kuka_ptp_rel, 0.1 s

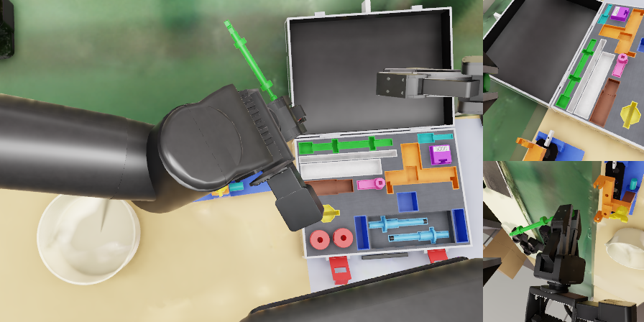R joints -93 -98 105 -134 49 -32 -3, 324 -167 385, 36 83 -43, -31 54 78, 28. L joints -104 23 -126 -130 -2 32 -33, 335 -53 245, 24 -38 -89, -19 88 -43, 18. Camera 190 50 904, 15 -3 -99, -22 -98 0

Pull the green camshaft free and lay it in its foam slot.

R: PTP_REL {A1 0.63, A2 3.21, A3 1.13, A4 0.57, A5 1.91, A6 3.73, A7 -0.64}
R: GRIP(26.8)
L: PTP_REL {A1 -1.20, A2 0.11, A3 -1.02, A4 -0.33, A5 -2.12, A6 -1.60, A7 0.64}
L: GRIP(0.0)
